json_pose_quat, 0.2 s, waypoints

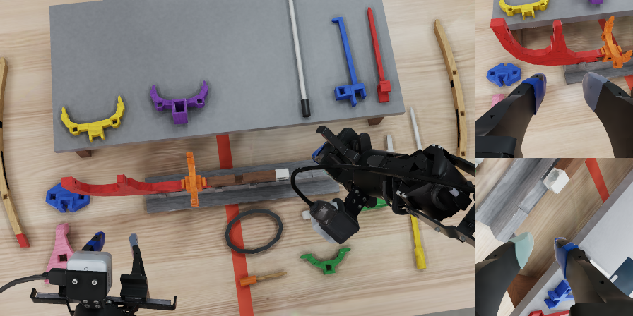R 310 -128 86, 40 40 -82, 53 63 57, 23. L 232 153 129, 89 -16 -43, -18 -98 0, 34. Camera 130 14 824, 26 -3 -97, -12 -99 0
{"right": {"position": [0.310, -0.128, 0.086], "rotation": [0.125, 0.335, 0.894, 0.270], "gripper": 0.023}, "left": {"position": [0.232, 0.153, 0.129], "rotation": [0.048, 0.843, -0.075, 0.531], "gripper": 0.034}}

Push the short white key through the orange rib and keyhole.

{"right": {"position": [0.316, -0.159, 0.078], "rotation": [0.147, 0.271, 0.924, 0.227], "gripper": 0.022}}
